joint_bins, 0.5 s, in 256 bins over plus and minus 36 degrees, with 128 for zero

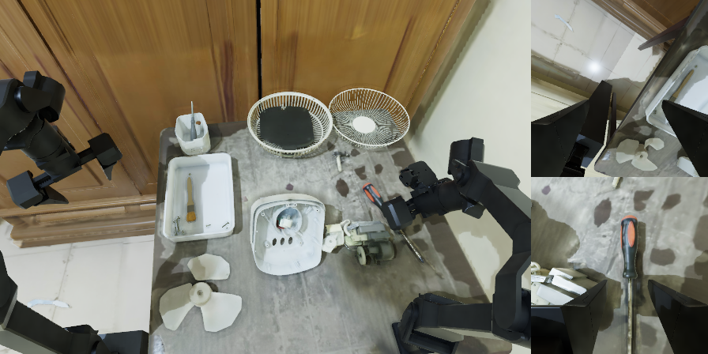R joints -23 78 46 -44 -22 -39, 265 -355 67, 35 25 -90, 34 -93 -12, 46. L joints 3 97 96 -85 0 -30, 314 325 181, 7 0 -100, 53 -85 4, 86. Camera -61 -6 710, 57 -5 -82, -9 -100 0

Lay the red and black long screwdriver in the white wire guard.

126 129 124 133 126 126 84 128 128 128 128 128 128 253
